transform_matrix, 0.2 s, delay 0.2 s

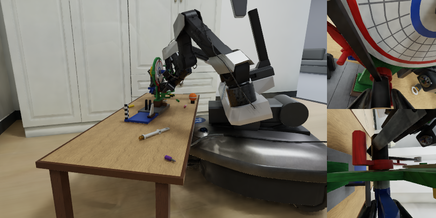R 391 -69 420, 3 100 -7, 1 7 100, 21. L 315 -61 415, 66 -40 -63, -10 -88 46, 29. Camera 76 1048 600, 21 -95 -25, -98 -21 0
right matrix: -0.999 0.014 0.033 0.391 0.034 0.072 0.997 -0.069 0.012 0.997 -0.072 0.420; gripper: 0.021
left matrix: 0.740 -0.100 0.665 0.315 0.242 -0.883 -0.403 -0.061 0.627 0.459 -0.629 0.415; gripper: 0.029

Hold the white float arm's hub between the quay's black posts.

right matrix: -0.997 0.020 0.071 0.400 0.072 0.080 0.994 -0.085 0.014 0.997 -0.081 0.420
left matrix: 0.740 -0.102 0.664 0.306 0.242 -0.882 -0.404 -0.055 0.627 0.460 -0.629 0.423; gripper: 0.028
